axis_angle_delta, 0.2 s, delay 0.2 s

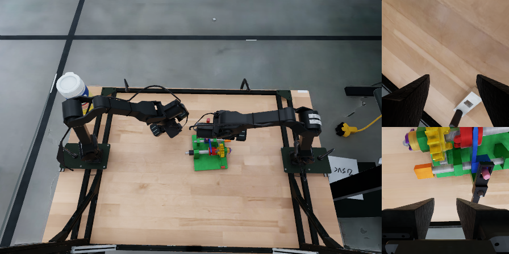R 86 -108 121, 38 -4 -92, 9 100 -1, 31. L 162 98 63, 31 -34 -89, -42 79 -45, 50. Camera -290 17 1021, 41 1 -91, 1 -100 0

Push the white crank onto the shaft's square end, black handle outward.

right position: 0.0 0.0 0.0; gripper: 3.2
left position: 3.3 3.0 0.0; rotation: 0.78 -0.41 -0.47 32.1; gripper: 4.6
